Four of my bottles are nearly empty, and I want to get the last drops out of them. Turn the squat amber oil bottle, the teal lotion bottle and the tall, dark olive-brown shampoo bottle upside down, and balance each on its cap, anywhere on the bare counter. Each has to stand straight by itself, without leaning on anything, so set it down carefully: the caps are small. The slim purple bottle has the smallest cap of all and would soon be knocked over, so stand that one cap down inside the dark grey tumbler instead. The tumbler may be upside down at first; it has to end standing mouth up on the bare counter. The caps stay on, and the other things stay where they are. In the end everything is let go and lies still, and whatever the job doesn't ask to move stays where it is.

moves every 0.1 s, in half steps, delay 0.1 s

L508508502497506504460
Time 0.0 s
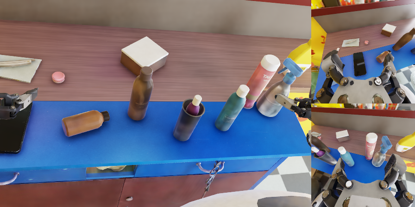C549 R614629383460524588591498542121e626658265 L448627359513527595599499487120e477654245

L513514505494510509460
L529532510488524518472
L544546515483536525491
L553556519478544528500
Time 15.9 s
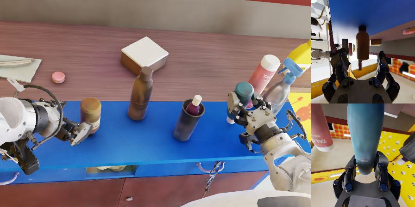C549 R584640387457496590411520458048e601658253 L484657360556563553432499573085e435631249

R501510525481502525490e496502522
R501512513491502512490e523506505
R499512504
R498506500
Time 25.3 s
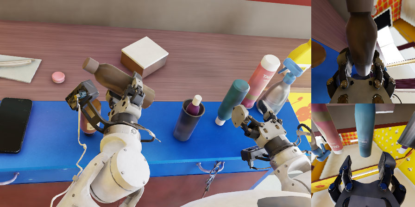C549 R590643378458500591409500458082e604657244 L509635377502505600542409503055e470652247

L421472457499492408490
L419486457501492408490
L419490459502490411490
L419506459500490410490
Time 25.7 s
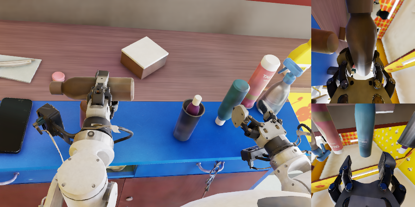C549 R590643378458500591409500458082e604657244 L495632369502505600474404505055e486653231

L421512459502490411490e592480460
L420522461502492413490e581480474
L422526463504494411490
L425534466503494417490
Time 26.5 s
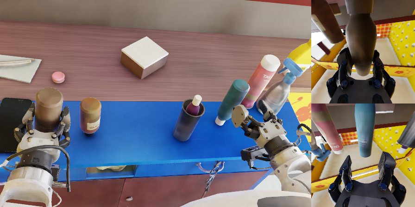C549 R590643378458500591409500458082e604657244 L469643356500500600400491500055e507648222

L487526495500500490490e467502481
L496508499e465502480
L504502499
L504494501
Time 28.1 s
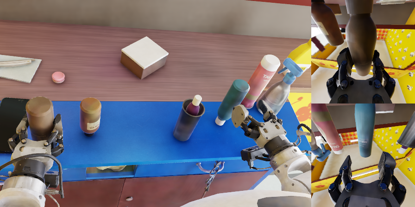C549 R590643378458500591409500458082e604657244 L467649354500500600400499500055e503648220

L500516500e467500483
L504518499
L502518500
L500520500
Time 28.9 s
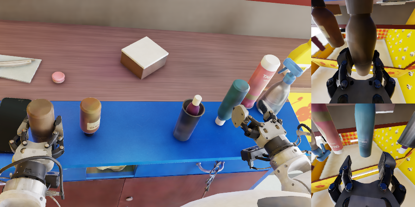C549 R590643378458500591409500458082e604657244 L467650355500498600400499500055e499648218

hold
L500502500500500500516
L500502500500500500516
L500502500500500500513
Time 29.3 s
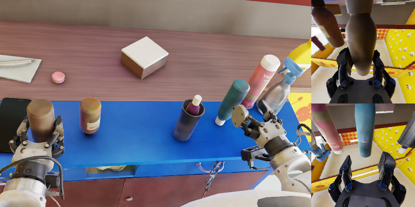C549 R590643378458500591409500458082e604657244 L467650355500498600400499500057e499648218

hold
hold
hold
hold
L500500488500500500518
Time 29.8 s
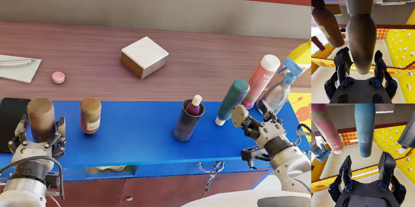C549 R590643378458500591409500458082e604657244 L467650355500498600400499500070e499648218

L499498477500500500518
L498496449500500500511
L499492426
L497496434e499460436
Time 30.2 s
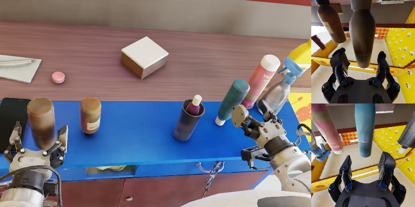C549 R590643378458500591409500458082e604657244 L467649348500497600400499500087e500645212

L496498450e492466449
L499498473
L500500490
hold
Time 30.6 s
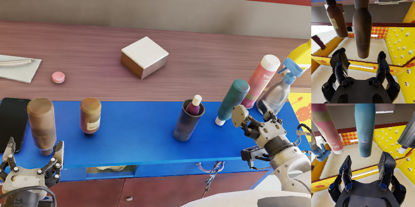C549 R590643378458500591409500458082e604657244 L467649339500498600400500500087e500639204

hold
hold
R499496496503498486486
R498492491508496471486
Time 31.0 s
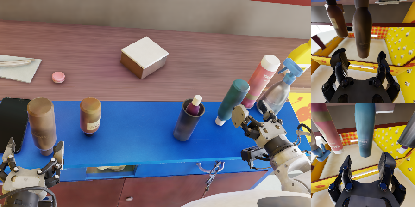C549 R590643378458500591409502458079e605657244 L467649339500498600400499500087e500639204

R491482484516488444491
R486480481520480423500
R482474480526476415500
R479476481528472414500
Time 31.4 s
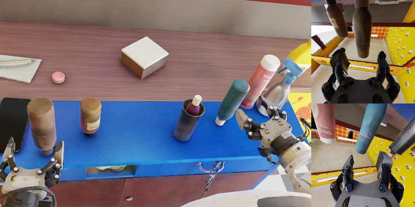C549 R588640375452510587424545453068e618656245 L467649339500498600400499500087e500639204

R475480484530468416500
R473480490531466419500
R469484492533462421500
R467484493537458422500e634424583
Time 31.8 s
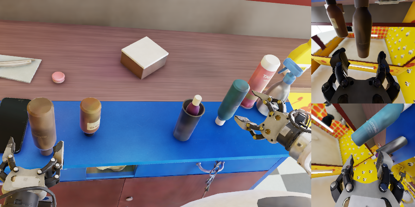C549 R584636373444523579469584454068e640652252 L467649339500498600400499500087e500639204

R466488495538456424500e626404590
R466490495538452426500
R468492497539450431500
R471490500541448433500
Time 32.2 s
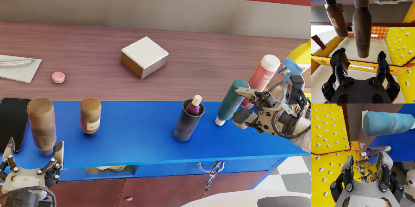C549 R575634371435537566537592485068e665632271 L467649339500498600400499500087e500639204

R472494498542446435500
R474490499543442440500
R475488501542440443500
R476484505546438448500
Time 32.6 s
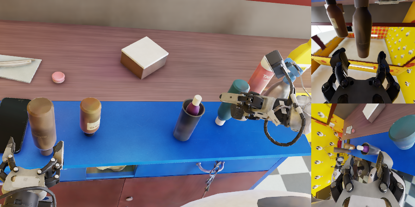C549 R569634369430550552569567527068e672616286 L467649339500498600400499500087e500639204

R472484508546436454500
R471488510544434456500
R462504517538440465500
R450518522534444472500
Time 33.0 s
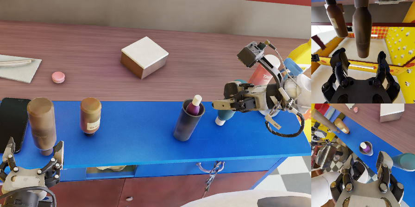C549 R563633369429562534556520580068e665616300 L467649339500498600400499500087e500639204

R451534520522464482500
R455536519510484492500
R469528512502494498488
R480518506500498500488e480520508
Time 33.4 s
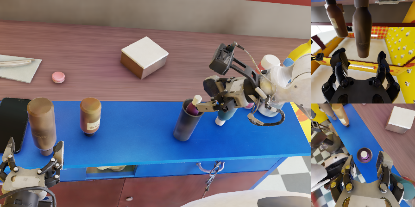C549 R555640372430566526538503593066e657620309 L467649339500498600400499500087e500639204

R491508504500500500460e487514501
R494504501500500502460
R499500504502500500461
R500500502500500500480
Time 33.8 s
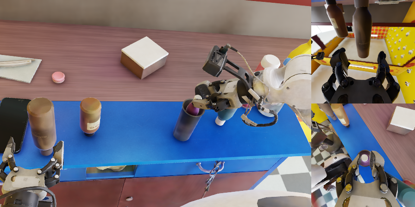C549 R553641373430566526537503593023e654622310 L467649339500498600400499500087e500639204

R500498502500500500489
R500498502500500500489
R500498502500500500489
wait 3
R500482500
R500466500
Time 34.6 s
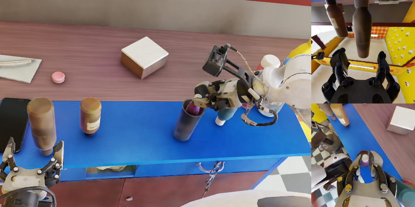C549 R553641373430567526537503593019e654621311 L467649339500498600400499500087e500639204

R500424502
R498392502
R497366505
R499364504
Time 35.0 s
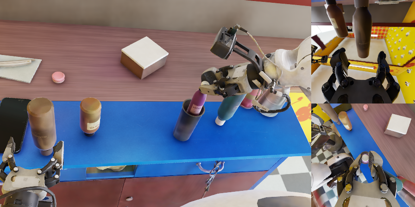C549 R553626373430567525537504593019e652617315 L467649339500498600400499500087e500639204

R499382506
R499402506e496440528
R488436500e503446517
R482462498504500503490
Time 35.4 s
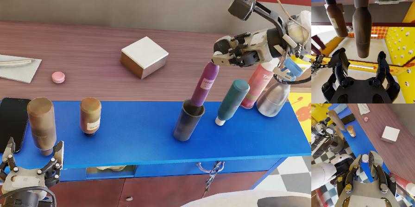C549 R552604373429566525536503593019e649608322 L467649339500498600400499500087e500639204

R448508483501496506490
R422538473498496508490
R418586464498488500490e480522506
R427614468501482494490e481528502
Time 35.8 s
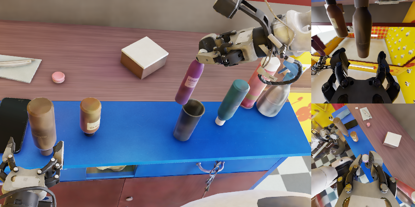C549 R541606370426563525534504594019e646608324 L467649339500498600400499500087e500639204

R446628474502482492490
R454626474502484492490
R471608484499488494490
R479590485499490496490
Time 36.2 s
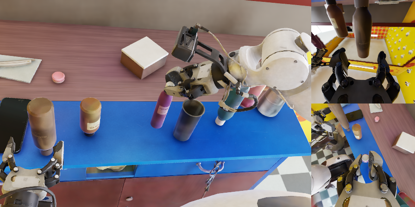C549 R531630366427566518523499597019e643614324 L467649339500498600400499500087e500639204

R491560494
R495540493
R498516498
R500508498e495512497
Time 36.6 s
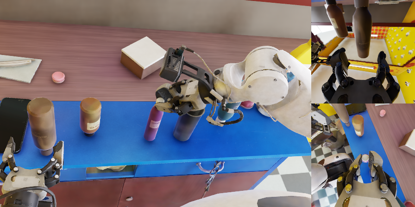C549 R529640364427567515520499598019e642618322 L467649339500498600400499500087e500639204

Re496510497
hold
hold
hold
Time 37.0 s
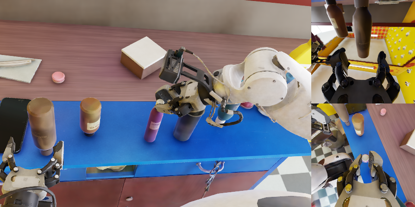C549 R529641364427567515520499598019e641619322 L467649339500498600400499500087e500639204

R498506500
R498510500
R500514500
R500516500
R500516498
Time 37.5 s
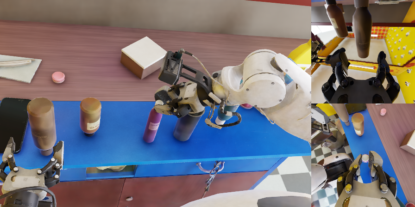C549 R528642364427567515520499598019e641620321 L467649339500498600400499500087e500639204

R500516498
R500500500
R500500500500500500490
hold
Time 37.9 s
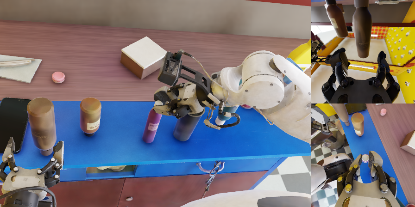C549 R528643365427566516520499598019e641620321 L467649339500498600400499500087e500639204

hold
hold
hold
R500502500500500500540
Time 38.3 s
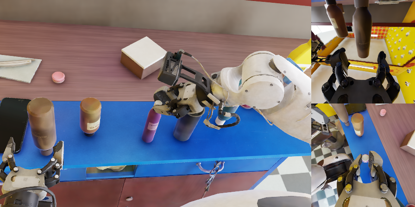C549 R528643365426566516520499598019e641620321 L467649339500498600400499500087e500639204

R500502500500500500540
R500502500500500500540
R500502500500500500521
R500500500500500500508
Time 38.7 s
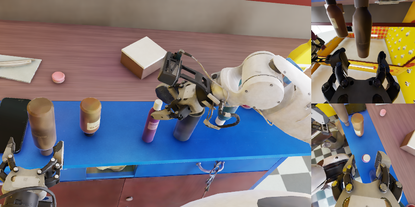C549 R528643365426566516520499598063e641620321 L467649339500498600400499500087e500639204

R500500500
hold
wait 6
R508494500504508503500
R518488500507518504500
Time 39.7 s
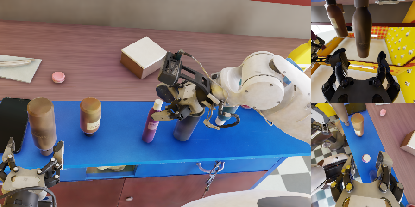C549 R528642365426565517521499598067e642620320 L467649339500498600400499500087e500639204

R527482487514534511500
R534478474521546519500
R520504453520546523500
R504526444517544526500
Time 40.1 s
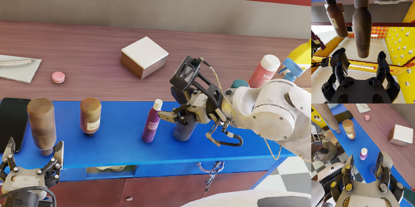C549 R534639364430554546549490587067e650624312 L467649339500498600400499500087e500639204

R495566444514538530500
R497588456516536532500e490586412
R497610477514532530500e473590404
R495618493513530527500
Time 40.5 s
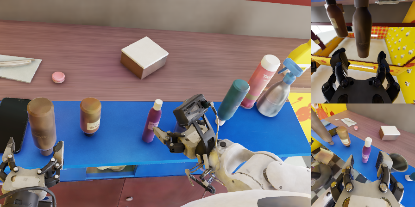C549 R533649358438528573575493566067e650637298 L467649339500498600400499500087e500639204

R491608523515528524500
R480592539518524520500e416572431
R479562551516518513500e418554452
R481544551510514510500
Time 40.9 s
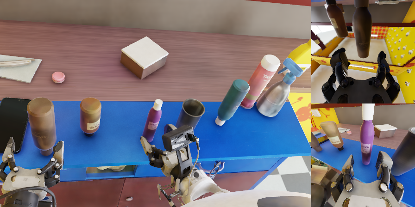C549 R530666363448506585586498552067e638651285 L467649339500498600400499500087e500639204

R487518542509508506489
R490510527504504503489
R496500518502502502460
R500498510500502500460
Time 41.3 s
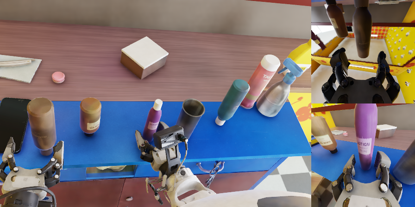C549 R527671370452500588588499548052e629655283 L467649339500498600400499500087e500639204

R503498505500502500471
R502498502500500500484e496504491
R500498502500500500484
R502498502500502502484
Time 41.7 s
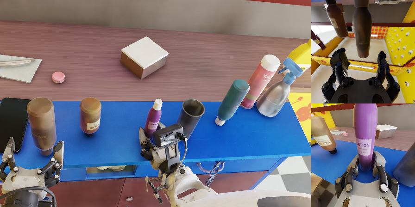C549 R527671370452500588588499548033e628655282 L467649339500498600400499500087e500639204

hold
hold
hold
hold
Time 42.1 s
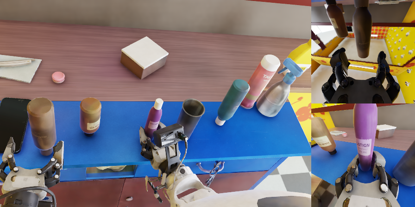C549 R527670370453500588588500547033e628655282 L467649339500498600400499500087e500639204

hold
hold
R500484498499498504490
R501468496496498507490
R507442485483492533490
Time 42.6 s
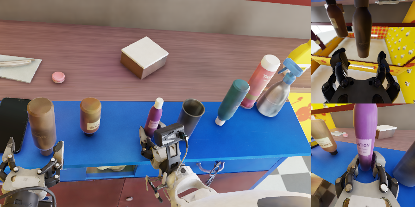C549 R527669370452500588588502548033e629655281 L467649339500498600400499500087e500639204

R512426472472486557490
R521424468463486572490
R523432468455482577490e519502428
R530436476451482578490e515500430
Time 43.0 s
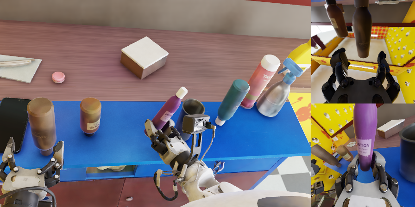C549 R528655364443497582571549551033e634655274 L467649339500498600400499500087e500639204

R534436483445482576490
R533432490444482572490
R535428497445482570490
R536426505441482569490
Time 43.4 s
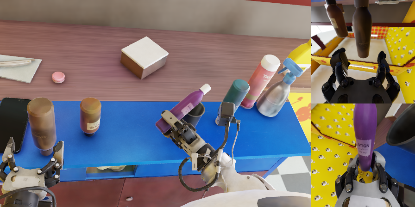C549 R534641361433496574524593527033e635655263 L467649339500498600400499500087e500639204

R536426512437482567490e459512471
R537422520436484564490e436518483
R535422526434486564490
R533424529432486559490
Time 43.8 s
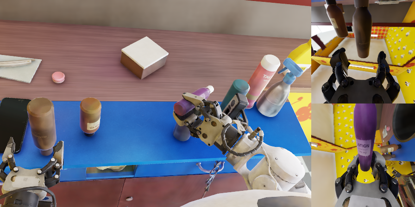C549 R540630363426497567481597483033e628657258 L467649339500498600400499500087e500639204

R534424534430488559490
R531430535436490554490
R526436534443490549490e414496562
R522450531446490542490e461494568
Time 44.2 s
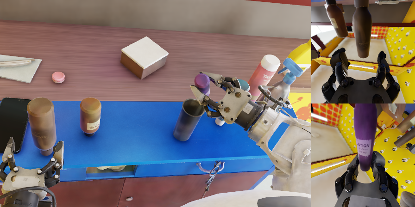C549 R547616369420499560450555433033e603660265 L467649339500498600400499500087e500639204

R519462526445488538490e496494569
R515470524446488534490e521496564
R512482521451486529490e540496555
R509500514472492517490
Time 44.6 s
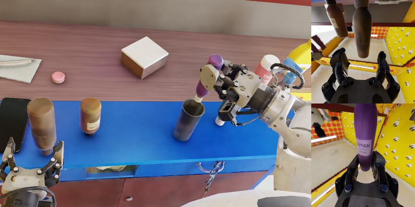C549 R550611374417499555446517418033e601659275 L467649339500498600400499500087e500639204

R504512509488498508490
R502508502495498503490e520502500
Re520500500
R496500497
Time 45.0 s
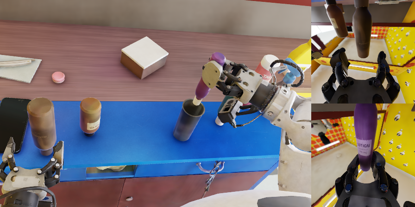C549 R552612377415500552448501415033e605659278 L467649339500498600400499500087e500639204

R495498497
R496498497
hold
hold
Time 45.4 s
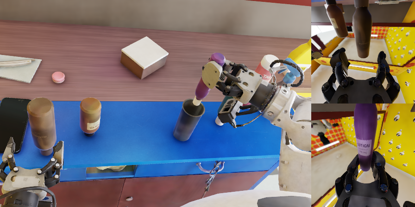C549 R551612376415500552448501415033e606659278 L467649339500498600400499500087e500639204

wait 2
R500508500
R500516500
R500542502496502499490
R500560502e532504472
R499576504491500496490e548504475
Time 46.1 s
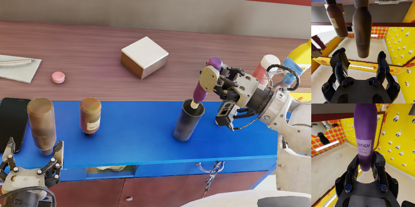C549 R551616376415499552448501415033e607659276 L467649339500498600400499500087e500639204

R497588505488498491490
R496578507487500493490
R496570507487500493490e532498492
R497554505491500496490e540498496
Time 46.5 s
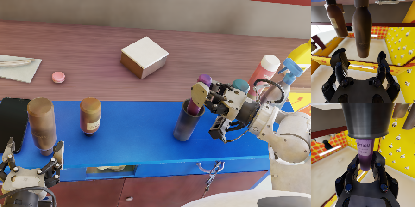C549 R551632378415506552448496415033e612660272 L467649339500498600400499500087e500639204

R500546502493500494490
R500532502
R500520502
R500510500e518498502
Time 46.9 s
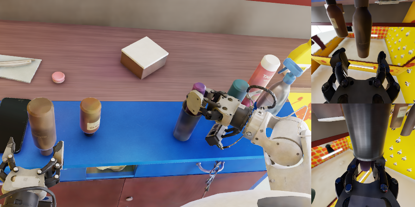C549 R550640378415511551448494415033e617659271 L467649339500498600400499500087e500639204

Re518498502
hold
hold
hold
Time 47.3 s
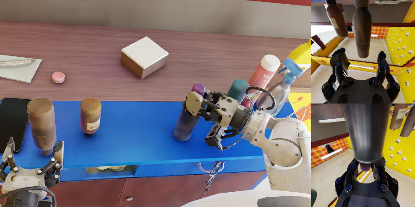C549 R550640378415511551448494415033e619659271 L467649339500498600400499500087e500639204

hold
R500500502498500500516
R500500502498500500516
R500498500500500500512
hold
